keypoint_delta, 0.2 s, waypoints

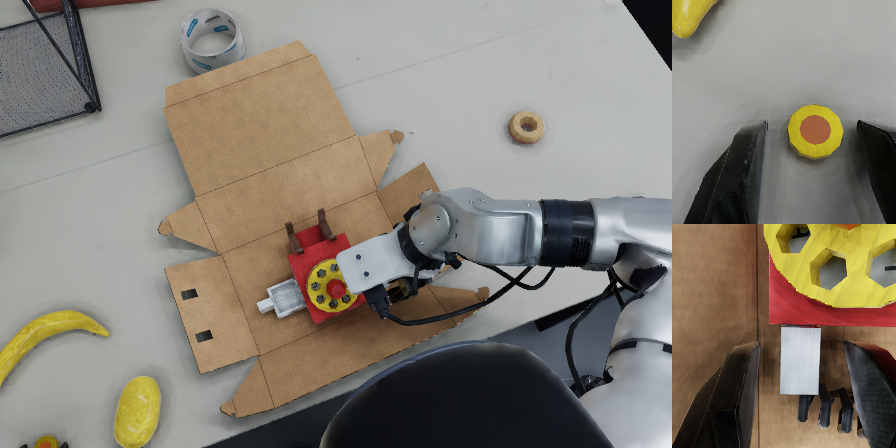R 51 658 173, -39 91 -15, -39 -1 92, 37. L -328 664 -15, -6 61 79, 100 0 8, 41. Camera 674, 0 93 36, 100 0 0

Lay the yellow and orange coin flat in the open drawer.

R501500499484500534513501466 L500500500459500497541500503
